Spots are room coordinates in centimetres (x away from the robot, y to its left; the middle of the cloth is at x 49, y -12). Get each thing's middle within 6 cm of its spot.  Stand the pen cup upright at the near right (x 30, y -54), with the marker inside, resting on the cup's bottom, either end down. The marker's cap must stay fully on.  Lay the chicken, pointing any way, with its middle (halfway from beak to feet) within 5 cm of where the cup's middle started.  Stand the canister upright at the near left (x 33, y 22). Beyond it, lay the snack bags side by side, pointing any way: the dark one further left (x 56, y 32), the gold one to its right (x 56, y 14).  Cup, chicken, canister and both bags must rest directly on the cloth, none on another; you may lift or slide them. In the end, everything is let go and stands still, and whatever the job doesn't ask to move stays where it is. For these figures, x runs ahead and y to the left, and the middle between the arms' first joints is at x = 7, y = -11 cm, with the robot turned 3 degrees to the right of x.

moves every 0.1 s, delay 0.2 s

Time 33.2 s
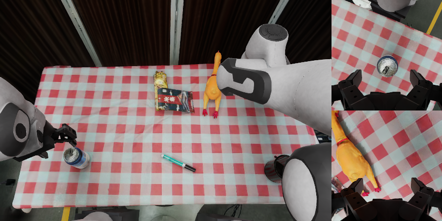C567 R563694353503600503585499447085e555565255 L409677292510598482408503461085e430563199

R470512540496483503500 L500491497499498502500
R472511536496484503500 L500492497
R474510531497487503500 L500493497
R478509525497489503500 L500493497
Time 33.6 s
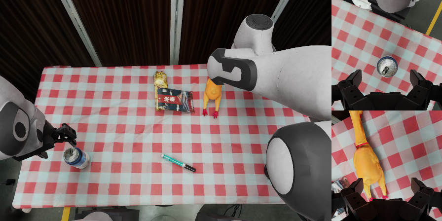C567 R556696364503600502593498463085e554569263 L409676292510598482408502460085e430563199

R481508521497491503500 L500493497
R482507518497492502500 L500493497
R483506516497493502500 L500493497
R483506515497493502500 L500494498
